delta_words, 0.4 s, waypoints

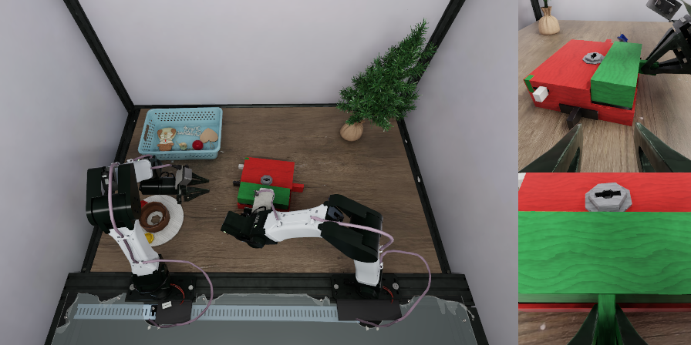R -11 890 409, 8 63 77, 99 5 -14, 10. L -194 838 465, 97 23 10, 11 0 -99, 35. Camera 952, -2 85 52, 100 2 0

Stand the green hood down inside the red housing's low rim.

R right 2 down 9 away 1 tipnear 1 ccw 1 tipright 3 close 10 L right 0 tipaway 0 open 1
